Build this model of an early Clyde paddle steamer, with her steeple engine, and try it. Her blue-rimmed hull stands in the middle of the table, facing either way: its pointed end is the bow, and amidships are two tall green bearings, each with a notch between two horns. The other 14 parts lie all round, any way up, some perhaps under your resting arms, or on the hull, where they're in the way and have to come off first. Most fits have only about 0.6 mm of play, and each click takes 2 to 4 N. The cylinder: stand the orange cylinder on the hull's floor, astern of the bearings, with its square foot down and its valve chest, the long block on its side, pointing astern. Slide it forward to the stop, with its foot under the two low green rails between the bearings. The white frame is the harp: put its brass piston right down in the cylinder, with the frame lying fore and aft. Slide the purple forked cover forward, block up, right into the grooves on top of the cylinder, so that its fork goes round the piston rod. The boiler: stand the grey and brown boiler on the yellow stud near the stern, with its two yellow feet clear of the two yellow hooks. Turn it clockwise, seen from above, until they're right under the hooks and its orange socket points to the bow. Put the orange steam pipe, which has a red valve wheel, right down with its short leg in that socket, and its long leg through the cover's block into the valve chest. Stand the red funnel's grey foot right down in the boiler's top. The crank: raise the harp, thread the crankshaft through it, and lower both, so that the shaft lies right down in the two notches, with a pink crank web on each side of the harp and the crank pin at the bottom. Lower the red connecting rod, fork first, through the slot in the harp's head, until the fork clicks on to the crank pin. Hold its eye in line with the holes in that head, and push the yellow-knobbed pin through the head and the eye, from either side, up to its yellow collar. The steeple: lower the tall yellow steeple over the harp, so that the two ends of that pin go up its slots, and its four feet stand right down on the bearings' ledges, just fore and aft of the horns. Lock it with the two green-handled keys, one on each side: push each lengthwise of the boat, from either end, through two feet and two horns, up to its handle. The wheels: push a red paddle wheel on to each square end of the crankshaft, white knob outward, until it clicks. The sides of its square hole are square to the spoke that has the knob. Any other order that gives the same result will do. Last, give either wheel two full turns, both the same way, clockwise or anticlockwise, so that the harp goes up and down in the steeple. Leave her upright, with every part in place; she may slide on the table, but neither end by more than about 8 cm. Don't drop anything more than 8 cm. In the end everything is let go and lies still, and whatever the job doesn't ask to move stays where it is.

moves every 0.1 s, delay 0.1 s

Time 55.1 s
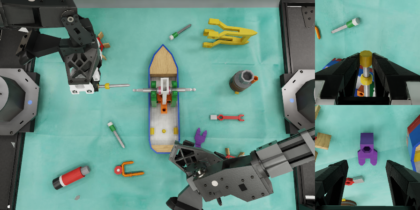C579 R527659246510596525407500537043 L458637286498592460493539592013

R499498499
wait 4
R500503501500499500493
R501507501500499500493
R503514502
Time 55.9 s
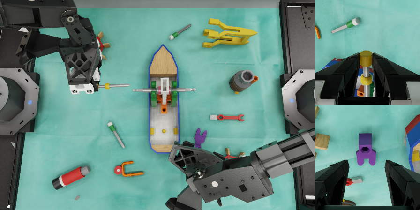C579 R526659245508597524407499536037 L458637286498592460493539592013

R506520504500498499500
R507522505
R506517505
R506515506
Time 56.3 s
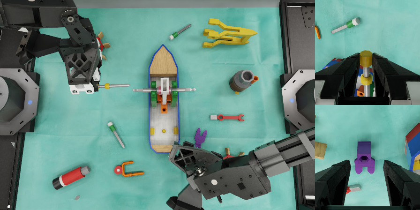C579 R526664245507597524406498535037 L458637286498592460493539592013

R506514506
R506514506
R506514506
R506514506
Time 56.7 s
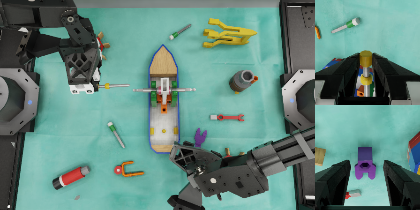C579 R526666246507597524406498534037 L458637286498592460493539592013

R506513506
R505511506
R505509506
R505507506
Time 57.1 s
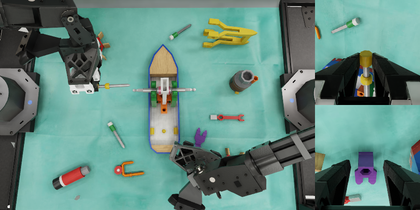C579 R527669246507597524406498534037 L458637286498592460493539592013

R505506506
R505506506
R504504505
R502502503
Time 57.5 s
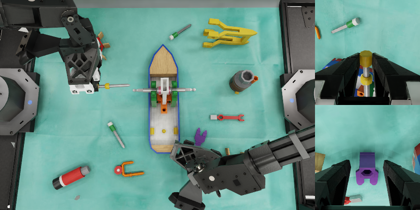C579 R528670247508597524406499534037 L458637286498592460493539592013

R501501501
hold
hold
R500500500500499500470
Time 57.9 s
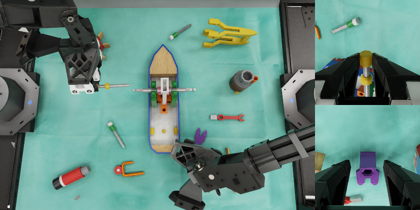C579 R528670247508597525406499534037 L458637286498592460493539592013

R500500500500499500470
R500500500500499500483 L500499501
R500500499500500500491
R500500499500500500491
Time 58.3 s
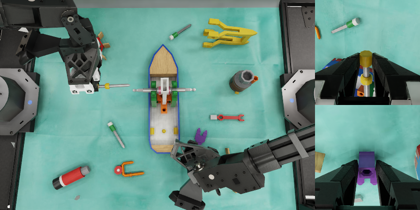C579 R528670247508597525406500534017 L458637286498592460493539592013

R500500500500500500491
R500495500
R500490500
R496477502500497500490
R491464503500495501490
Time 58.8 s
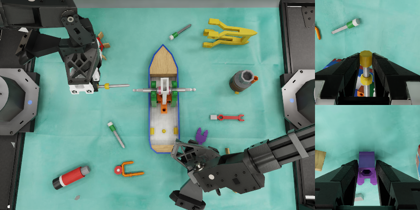C579 R529669248510596526406501533017 L458637286498592460493540592013

R481456505499492503490
R475455508498491504490
R476462508498492504490
R471469511499492503490
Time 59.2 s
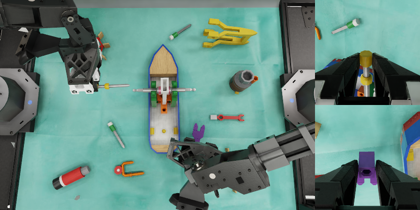C579 R524657251508596526403502522017 L458637286498592460493540592013

R466473513499490503490
R462481515499489503490
R464490516499491503490
R472494512500494502490
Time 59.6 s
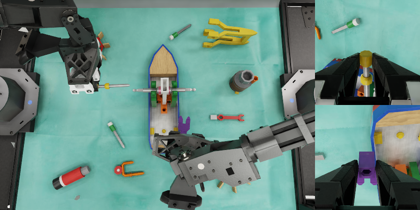C579 R513652256503596526400501509017 L458637286498592460493539592013

R476497509500495502490
R479498507499495502490
R481499507499496502490
R484498506499497502490
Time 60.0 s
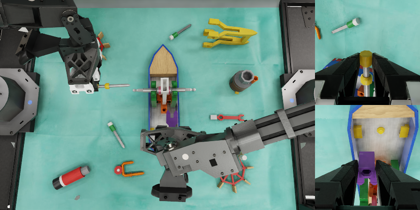C579 R508652259502596526400501503017 L458637286498592460493539592013

R488499505
R490500502
R492502502
R492502503
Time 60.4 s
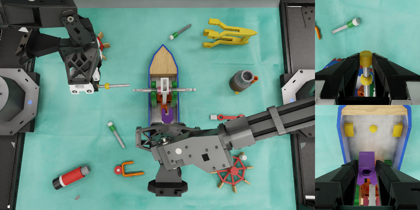C579 R505654261501597526400501501017 L458637286498592460493539592013

R493500502
R494500502
R495500501
R496499501
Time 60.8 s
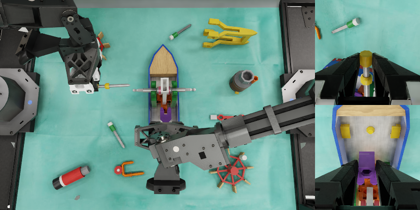C579 R504656261501597526400500501017 L458637286498592460493539592013

R496498501
R497498500
R497498500
R497498500
R497497500
R498497500
R498497500
R498497500
R498498500
R498498500
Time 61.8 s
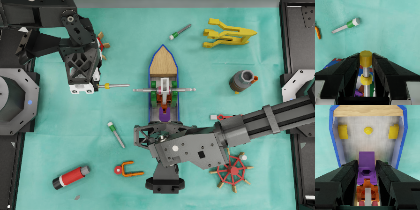C579 R503656262500597526400500501017 L458637286498592460494539592013

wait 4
R500500500
R501502501
R500504501499500500490
R501505502
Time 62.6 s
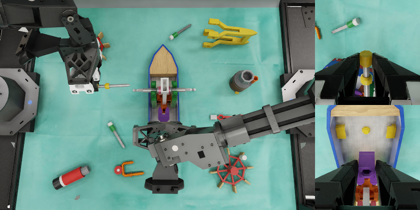C579 R503656261499597525400498501017 L458637286498592460494539592013

R502505502
R503504502
R504504501
R504504501
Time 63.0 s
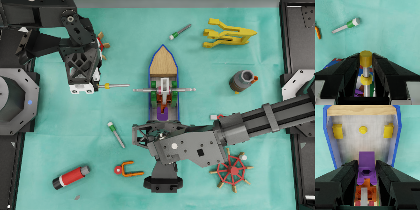C579 R502656262498597524400498501017 L458637286498592460494539592013

R504504501
R502503501
R501502500
hold
